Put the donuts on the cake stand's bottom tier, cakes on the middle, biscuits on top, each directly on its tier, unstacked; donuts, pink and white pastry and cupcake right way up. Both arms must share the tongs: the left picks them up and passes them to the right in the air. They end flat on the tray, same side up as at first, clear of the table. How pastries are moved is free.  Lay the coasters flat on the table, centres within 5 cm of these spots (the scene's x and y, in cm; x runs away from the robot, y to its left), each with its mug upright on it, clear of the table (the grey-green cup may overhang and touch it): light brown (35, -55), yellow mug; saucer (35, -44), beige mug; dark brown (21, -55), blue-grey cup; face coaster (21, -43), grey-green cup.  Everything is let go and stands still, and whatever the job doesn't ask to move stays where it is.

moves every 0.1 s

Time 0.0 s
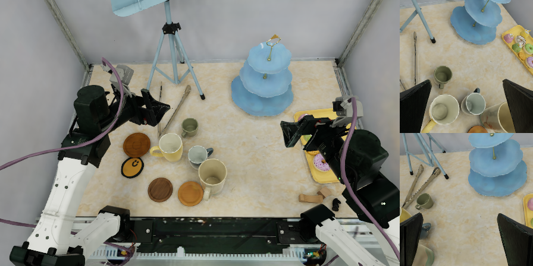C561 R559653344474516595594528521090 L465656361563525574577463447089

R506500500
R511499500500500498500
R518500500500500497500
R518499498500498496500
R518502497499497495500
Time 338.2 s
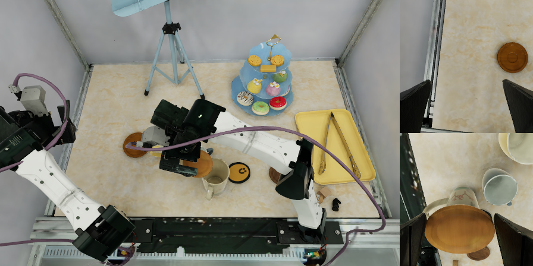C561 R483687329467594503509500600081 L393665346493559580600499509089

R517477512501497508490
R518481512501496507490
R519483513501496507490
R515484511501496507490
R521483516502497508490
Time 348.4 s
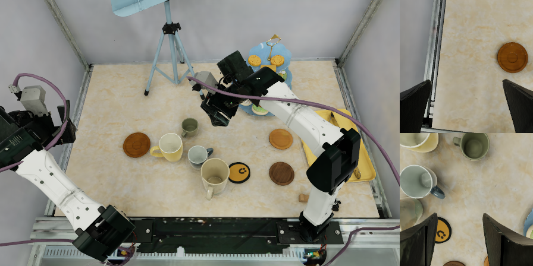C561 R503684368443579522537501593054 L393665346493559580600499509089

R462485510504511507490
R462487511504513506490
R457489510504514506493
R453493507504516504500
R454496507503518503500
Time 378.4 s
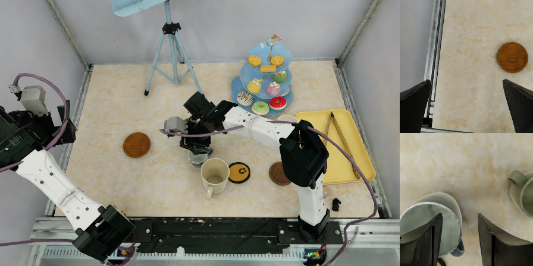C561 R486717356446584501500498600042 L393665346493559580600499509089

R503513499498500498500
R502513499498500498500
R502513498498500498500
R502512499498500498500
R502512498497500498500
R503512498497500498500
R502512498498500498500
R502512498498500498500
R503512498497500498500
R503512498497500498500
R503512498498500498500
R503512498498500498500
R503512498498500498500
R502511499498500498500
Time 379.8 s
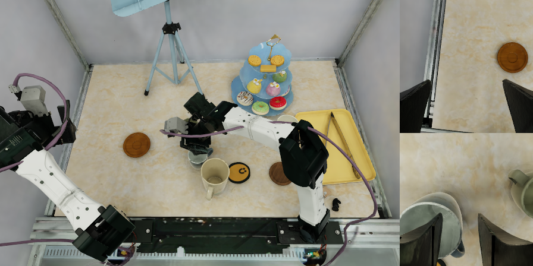C561 R486718355446584501500499600042 L393665346493559580600499509089

R502510499498500498500
R502510499498500498500
R502510499498500498500
R502510499498500498500
R502510499498500498500
R502509499
R502506499
R501502500
hold
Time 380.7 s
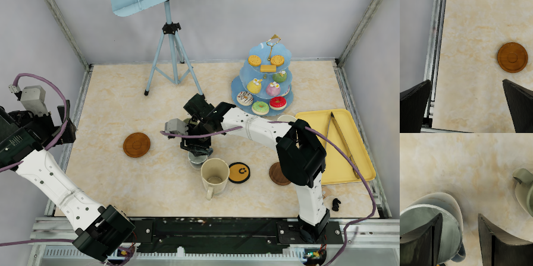C561 R486720355448585500500500600042 L393665346493559580600499509089

hold
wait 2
R500499500500500500460
R500499500500500500460
R500499500500500500471
R500499499499499500491
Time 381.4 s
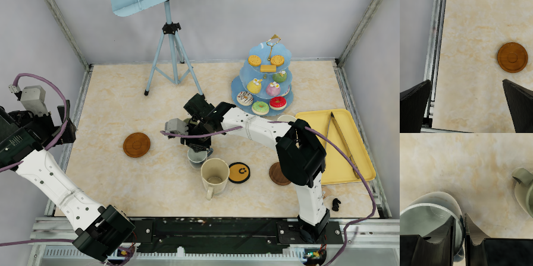C561 R486721356448585500500500600010 L393665346493559580600499509089

R500499499499499500491
R500499499499500500491
hold
hold
hold
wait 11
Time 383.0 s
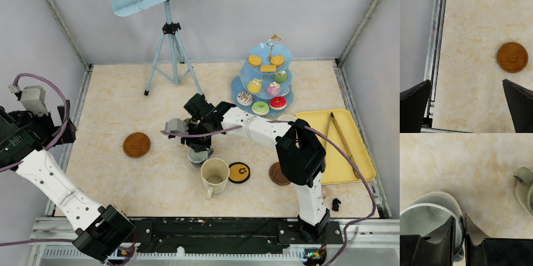C561 R487721355448585499500501600010 L393665346493559580600499509089

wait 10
R499489500
R499479500
R499469501
R497461502
R500457503502500503491
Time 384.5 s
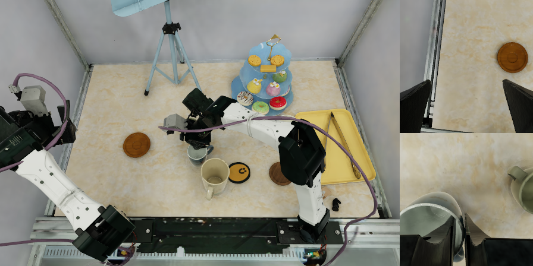C561 R486714356449586499501502600010 L393665346493559580600499509089

R503456503502501503491
R508456505501502506491
R510453507502503508491
R513450512502505511491
R514443514504506514491
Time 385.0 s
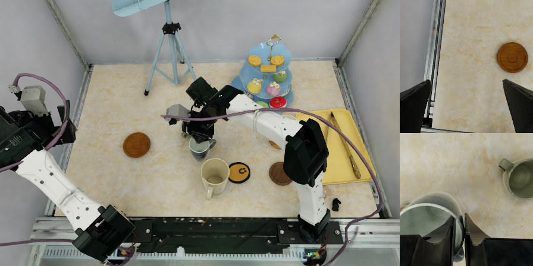C561 R489705358447584499504504600010 L393665346493559580600499509089

R513437516505506517491
R512435516506506519491
R515434516506506520491
R516434516507507521491
R523432514507507522491
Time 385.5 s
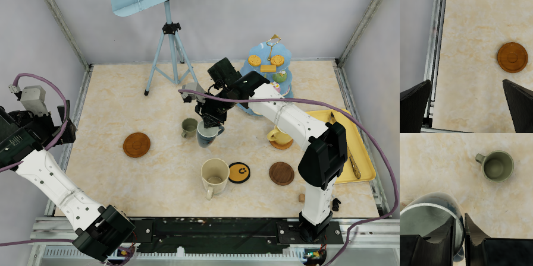C561 R497690365434575506514505599010 L393665346493559580600499509089

R527430511508506522491
R537434501508504521491
R544442492508502519491
R544457482506500514491
R541468477506498510491
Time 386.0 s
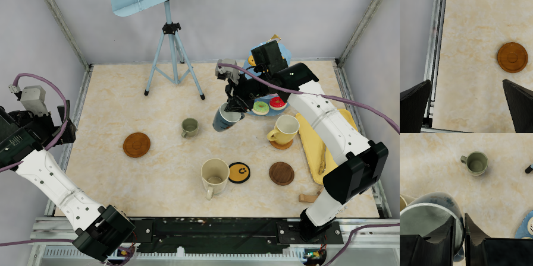C561 R514670367422560518525503597010 L393665346493559580600499509089

R537477474505496507491
R524487479504495504491
R526495478503496501491
R528501477503497499491
R530504476502498498491
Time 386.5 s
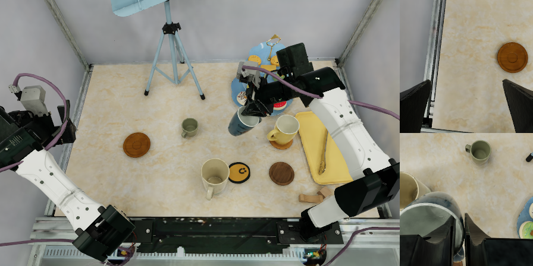C561 R526667360422560518525504597010 L393665346493559580600499509089

R533508475503499496491
R531513475503499494491
R527517476502498493491
R530523480501497491491
R532528485502495490491
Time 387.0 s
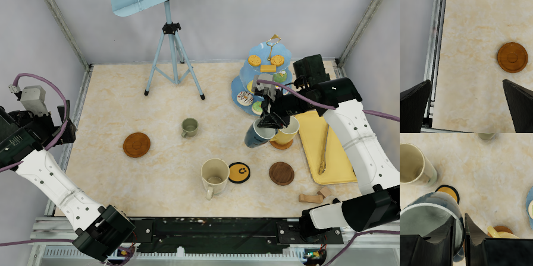C561 R537672353426565517526505596010 L393665346493559580600499509089

R536534486501495488491
R529528488502495489491
R528528488502493489491
R529530489503491488491
R531533489502491488491
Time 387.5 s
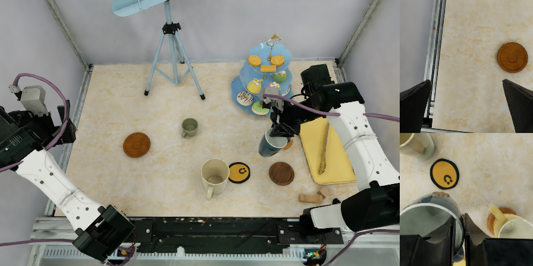C561 R547682350433573513523504597010 L393665346493559580600499509089

R533538488502490487491
R533540488501489487491
R526532490501490489491
R524531491501491489491
R522532492501491490491
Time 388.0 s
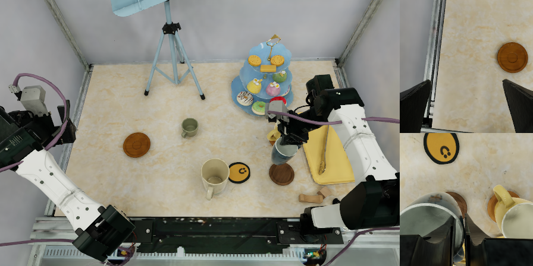C561 R556692348439579508516502599010 L393665346493559580600499509089

R522539491500492490491
R522541494501492491491
R516537497502493493491
R512534499502495495491
R508530500502496496491
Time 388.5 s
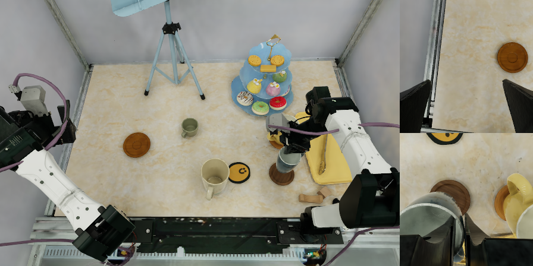C561 R561705345444583503510503599010 L393665346493559580600499509089

R506528500502497496491
R505526500502496497491
R505524499502495497491
R505520498501495497491
R505518497501495497491
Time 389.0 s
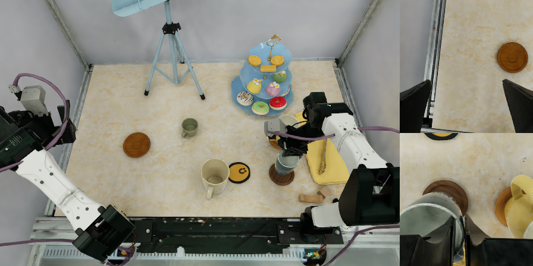C561 R561711346445583503508501600010 L393665346493559580600499509089

R505517496500494497491
R505518495500494497491
R505516494499495497491
R505516494500495497491
R504516494500495497491
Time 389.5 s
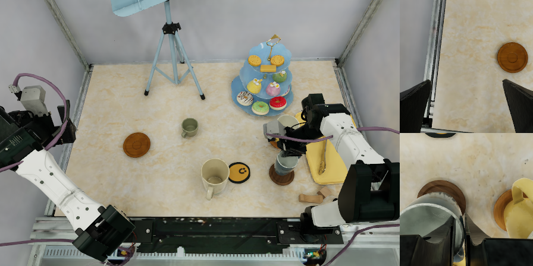C561 R561714347445583502504500600010 L393665346493559580600499509089

R504516493500495497491
R504514493499495497491
R505511493499496497491
R504510493499496497491
R504509493499497498491
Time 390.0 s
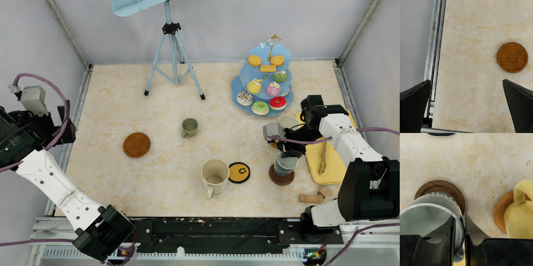C561 R561716347445583501502500600010 L393665346493559580600499509089

R504508493499497498491
R504508492499497498491
R504508492499498498491
R504508492499498498491
R504508492499498498491
R504508492499498497491
R504508492499498498491
R504508492498498498491
R504508491498498498491
R504508491498498498491
R504508492499498498491
R504508492499498498491
R504508492499498498491
R504507491498498498491
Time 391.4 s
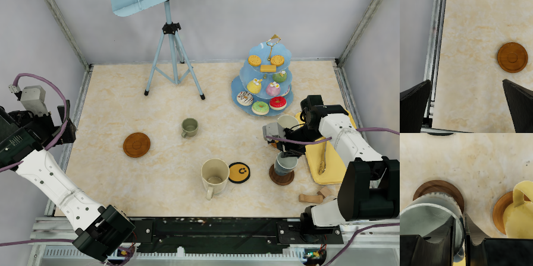C561 R561716347445583501502499600010 L393665346493559580600499509089

R504507491498498498491
R504506493499498498491
R504505494499498498491
R504505494
R504505494
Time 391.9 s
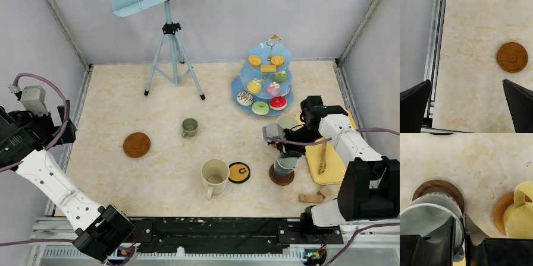C561 R561716347445583501501499600010 L393665346493559580600499509089

R504505494
R504505494
R504505494
R503503495
R501501497
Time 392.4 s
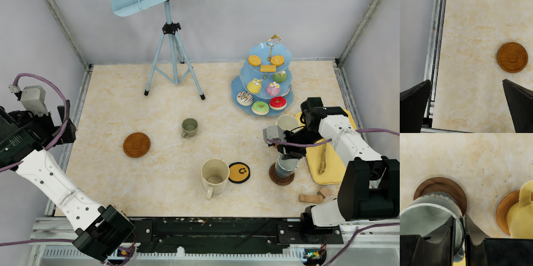C561 R562718346446584500500500600010 L393665346493559580600499509089

R500500498
R500500498
R500500498
R500502498 L500491500
R500504498 L500481500
R500504498 L502470502500503500500
R500503499 L506463503499506500500
R500501501501500499521 L515474506496514499500
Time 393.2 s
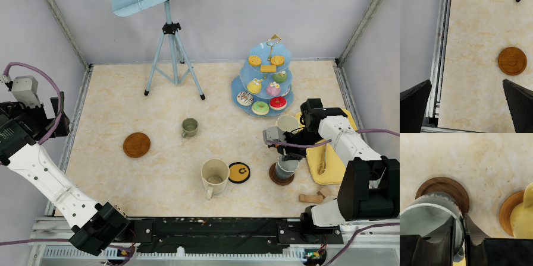C561 R562719345446584499500501600010 L392655348493557582600502508089

R500501501501500499521 L525485509494521498500
R500487501500500500519 L532503512491526497500
R500474500 L534512512490528498500
R500462501 L533520511490528499496
R500455503 L531523511491528501500
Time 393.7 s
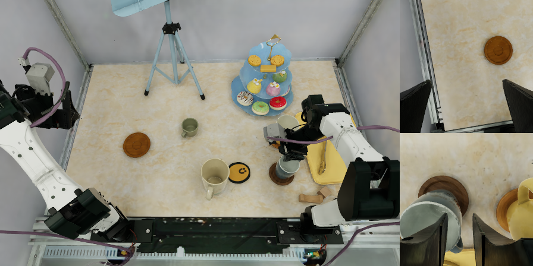C561 R563713346446584499500501600029 L400657354517566573598499479088

R500454500 L528530512492528502494
R500455496500501500500 L526535513492528503500
R500467494 L519528508494520502500
R502470494500505501500 L517532507493519502500
R504471495499510502500 L515535508492519503500
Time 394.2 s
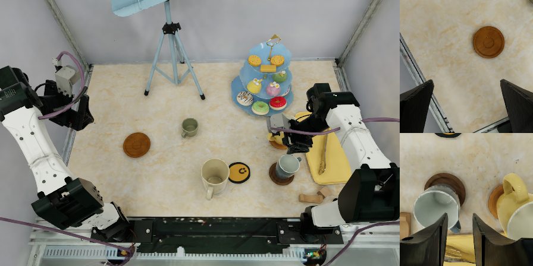C561 R563702346446584500501500600029 L407667359533573560588500452083

R504472498500511503500 L514533507493517503500
R504473501501515505500 L513539509492518504494
R503477501501518507500 L510541509493518506494
R502480501501518507500 L509537509494516507495
R502482503502519508505 L508541510494517507495
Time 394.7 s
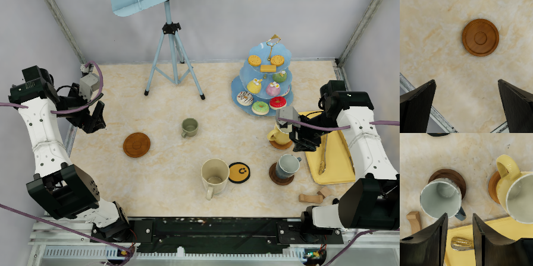C561 R567696346445583510518500598030 L413680363542579545576497435077

R502484505502519508505 L506542510494517508495
R502487506502519508500 L505541509494517508500
R505490508503521509508 L504545508494519509494
R509492510503523509508 L502547506494521510495
R507494509503519508506 L500536502495517508500
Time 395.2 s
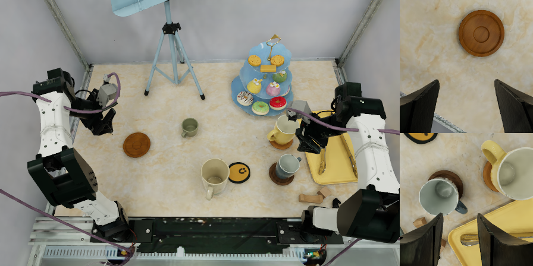C561 R572693347445580525542500591040 L415695367544585530560498420068

R510494513504520507509 L500529501495519509500
R514495516504521507509 L499522500495521509500
R521497518505526507515 L501519498495525510500
R526497520506527507510 L501516497494527511500
R525497519508527508515 L500511496495528511500
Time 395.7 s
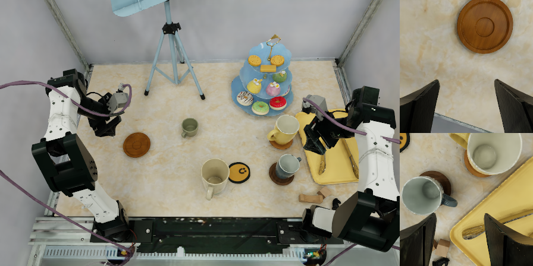C561 R580694351452577541566501575059 L415704370540590517538501408068

R526495520510527508509 L500507494495528511500
R525494519511526508515 L500508492495528511500
R525493518513526508510 L500510490494528511500
R525490517514525508515 L499511490495525510500
R525488515514525507510 L499512491495522509500
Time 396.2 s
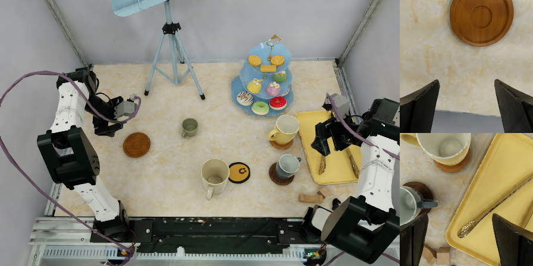C561 R592696353465570562588501548080 L415707371532595506509503400068

R525483515514523505512 L498513491495518508500
R525481514513522504507 L499516490495516507500
R525479512512520503500 L500521489495512505500
R526479510510520502500 L500526489495509504500
R524478508508518501500 L499525491495506502500
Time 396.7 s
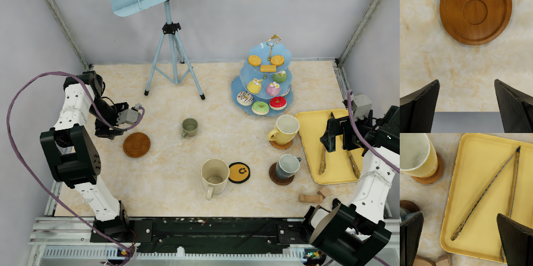C561 R601691355480563575597501524089 L415712370526596501494503400068

R522478506507516501500 L499523493496504502500
R517481506506512500500 L500517493496503501500
R515478507506509498500 L500516492496503501500
R513475508506507497500 L501514492496502501500
R512473508506506496500 L501514491495502501500
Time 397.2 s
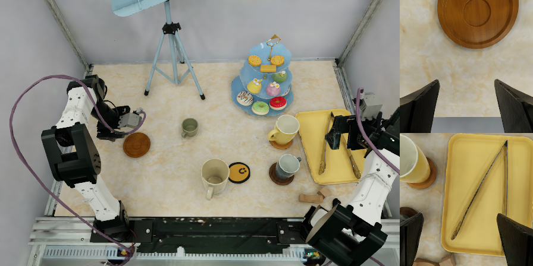C561 R604689354487561578599504513089 L415717371526597502493504400068

R512471508506506496500 L501515490495502501500
R509473507505505497500 L501515490494502501500
R508476505504504497500 L502515489494502500500
R507477505504503497500 L502512489494502500500
R506478504503503498500 L502509489495502500500
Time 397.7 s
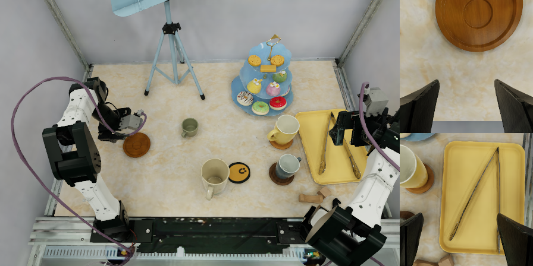C561 R605684355490560579599503511089 L415720372525597502492504400068

R506478504503503498500 L502506489495502500500
R506481505503503498500 L502506488495502500500
R506485505503503498500 L502506488494502500500
R506488505503503498500 L502506488494502500500
R506488505503502498500 L502505488494502500500
R506488505503502498500 L502505488494502500500
R506488505503502498500 L502505488494502500500
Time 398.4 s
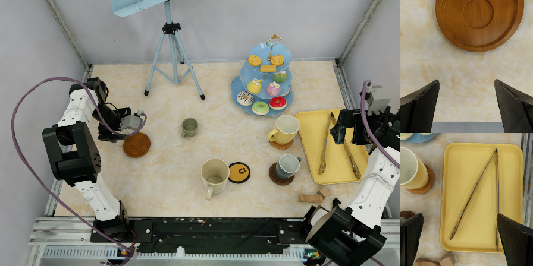C561 R606683355490560579599503511089 L415720372525597502492504400068

R506487505503502498500 L502505488494502500500
R506487505503502498500 L502505488494501500500
R505488505503502498500 L502505488494501500500
R504491504503502498500 L502504489495501500500
R504492504502502498500 L502503490496501500500
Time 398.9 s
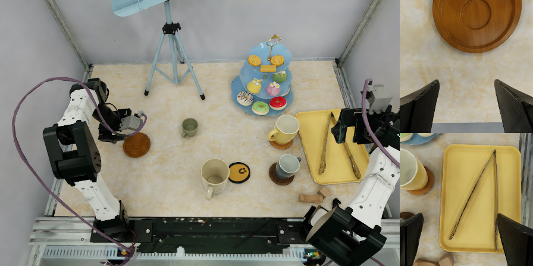C561 R606681355491559580599502510089 L415721371525597500492503400068

R504492504502502498500 L502503490496501500500
R504492504503502498500 L502502491496501500500
R503491504503501498500 L502502491496501500500
R503491504503501498500 L501501491496501500500
R503491504503501498500 L501501492496501500500
R503491504503501498500 L501501492496500500500
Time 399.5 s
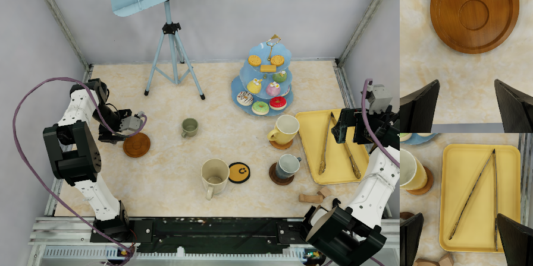C561 R606682355491560580600502510089 L415721371525597499491502400068

R503491504503501498500 L501501492497500500500
R503491504503501498500 L501501493497500500500
R503491504503501498500 L501501493497500500500
R503492504503501498500 L501501493497500500500
R503493504 L501501493497500500500
R502496503 L501501493497500500500
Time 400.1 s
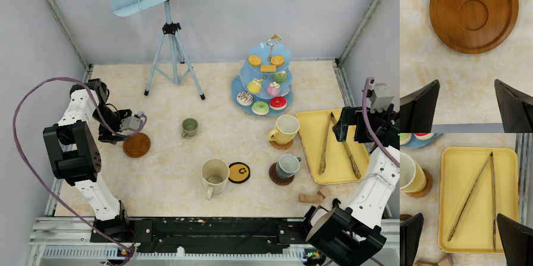C561 R607680356492559581600501509089 L415721370525597499491501400068

R501497502 L501501493497500500500
R501497501 L501501494
R500498501 L501501495
R500498501 L501501497
R500498501
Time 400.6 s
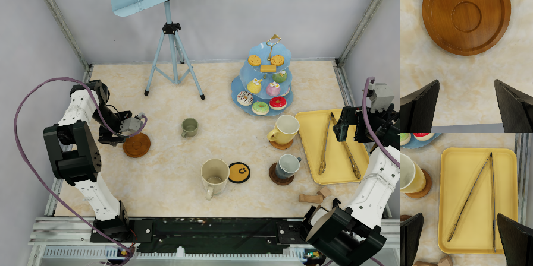C561 R607680356492558581600501508089 L415722369525597497491499400068

R500498501
R500498501 L500504501
R500498501 L500509501
L501515501
L500519504
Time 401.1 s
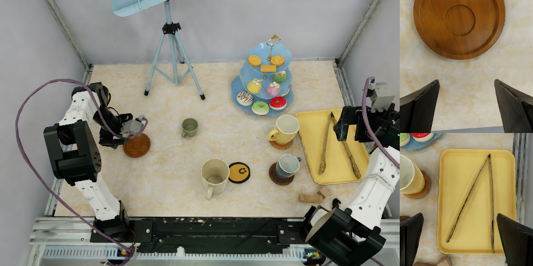C561 R607679356493558581600500508089 L415724367526596494491496401068

L500515507
L499514510503500501500
L499513510504500501500
L499511509504500501500
L498511508503500501500
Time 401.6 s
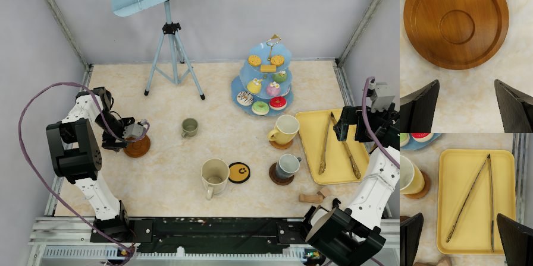C561 R607679356493558581600500508089 L416729366526596494490496401068

L498510509503500501500
L498509509503500501500
L499510507503500500500
L499510507503500500500
L499509508503500500500
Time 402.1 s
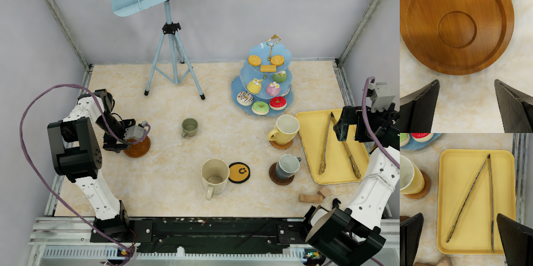C561 R607679356493558581600500508089 L416732367525597494490496401068

L499507508503499500500
L499504508503500500500
L499502507503500500500
L499501507503500500500
L499501507
L499501506
L499501506
L499501506
L499501506
L499501506
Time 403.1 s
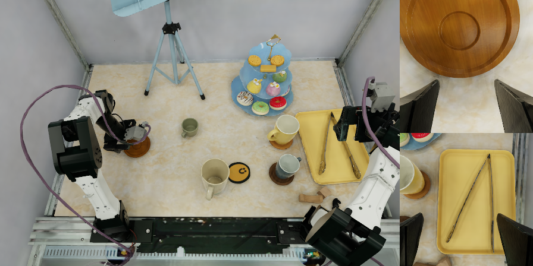C561 R607679356493558581600500508089 L416734367525597495490497401068

L499501505
L499501504
L500501502
hold
hold
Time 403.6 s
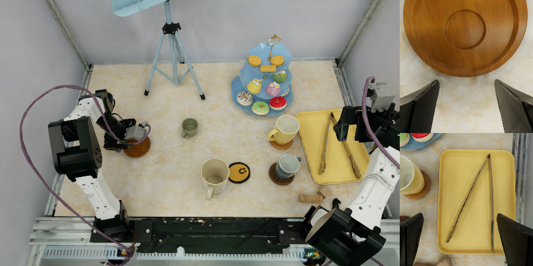C561 R607679356493558581600500508089 L415734369525597497490499401068

hold
L508500499
L516500498
L527500494500501500500
L535498492500502500500
L539496489501502499500
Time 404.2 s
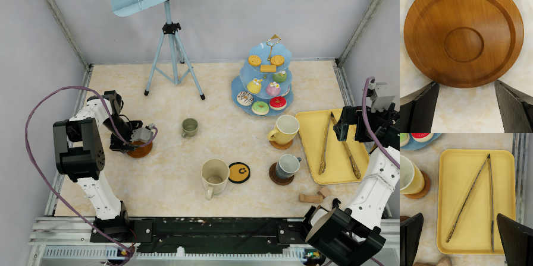C561 R607679356493558581600500508089 L422735367523597495486499401068

L541496486500502499500
L540496484500501498500
L540496484500500498500
L540496484500499497500
L541496484500499497500
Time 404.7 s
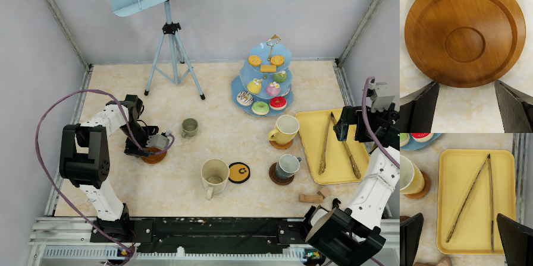C561 R607679356493558581600500508089 L437735362521598494479499402068

L541496483499497497500
L541496483499495497500
L541496483500491496500
L540496482500488496500
L540496482500483496500
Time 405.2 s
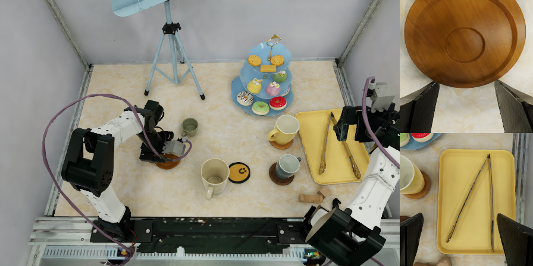C561 R607679356493558581600500508089 L451735356521598495482499402068

L541496483500478496500
L540496485500472496500
L538496487500469496500
L537496490500466496500
L537496493500465497500
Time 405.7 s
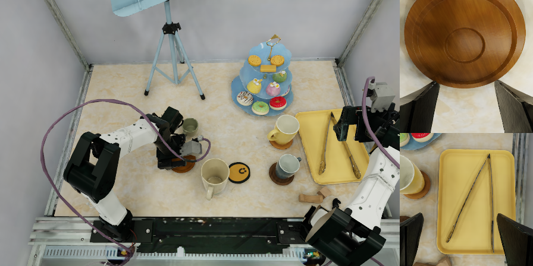C561 R607679356493558581600500508089 L464735350522598500508499400068

L539496497501467497500
L540496503501468498500
L542496511502473498500
L545495517502477497500
L546495521503483497500
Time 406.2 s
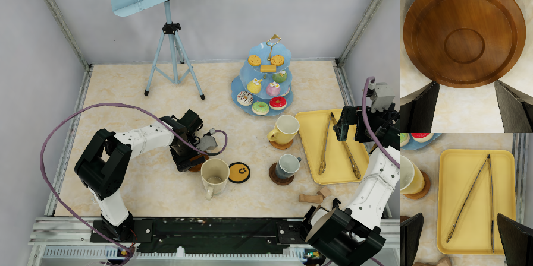C561 R607679356493558581600500508089 L477735348519598505536498407068

L546495523503487496500
L545495524504491496500
L544495524503494496500
L544495524503497497500
L544495524503499497500
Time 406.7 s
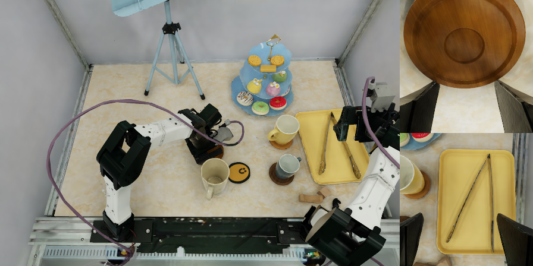C561 R607679356493558581600500508089 L492735355520598508542499409068

L542495523502501497500
L541496521502501498500
L541496521502502498500
L541496520502503498500
L540496519502503498500
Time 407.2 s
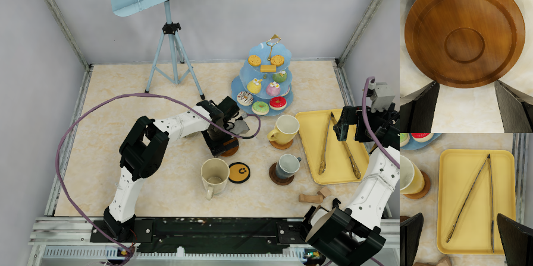C561 R607679356493558581600500508089 L507735363521597508538499407068

L537496517501503499500
L526496512
L523497509501502499500
L520497507501502499500
L518496507
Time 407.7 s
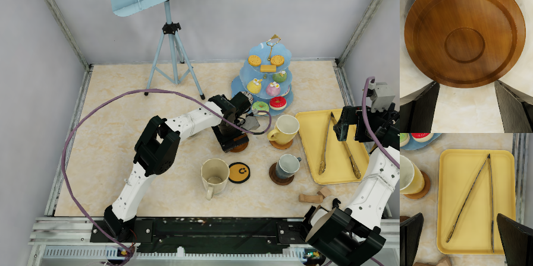C561 R607679356493558581600500508089 L516735367521598507535499406068

L519496508501502498500
L517496507501502499500
L516496507
L515497505501502498500
L514496504501502498500
